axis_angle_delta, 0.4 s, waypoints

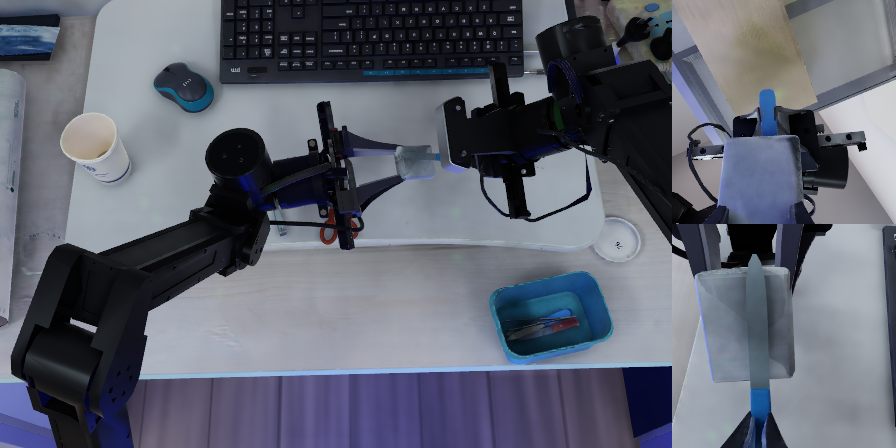R 412 -83 126, 15 70 -70, 95 8 29, 7. L 396 -21 143, 12 -99 4, 94 13 32, 29. Camera 2 1 864, 41 7 -91, -1 -100 -8

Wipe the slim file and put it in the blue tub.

right position: -0.1 0.0 0.1; rotation: -0.28 0.91 0.29 0.3; gripper: 0.0
left position: 0.2 -0.2 0.4; rotation: 0.23 -0.22 0.95 1.1; gripper: 0.0
